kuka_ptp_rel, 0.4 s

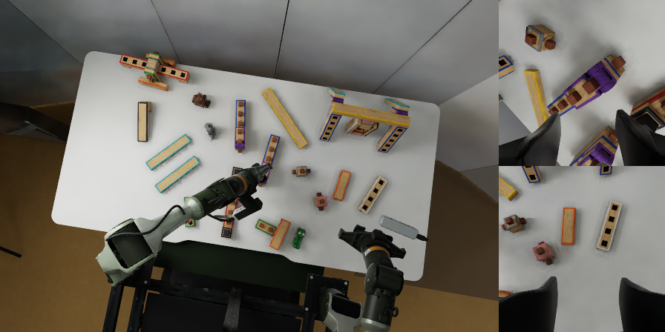R joints -8 52 -38 0 52 0, 216 -335 239, 44 -4 -90, -13 -99 -2, 46. L joints -49 110 -68 4 21 89, 316 -26 110, 37 -35 -86, -55 67 -50, 48. Camera 210 -23 1295, 11 2 -99, 18 -98 0

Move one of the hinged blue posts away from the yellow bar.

R: GRIP(46.5)
L: PTP_REL {A1 2.00, A2 4.30, A3 -6.52, A4 12.11, A5 7.76, A6 5.71}
L: GRIP(48.1)
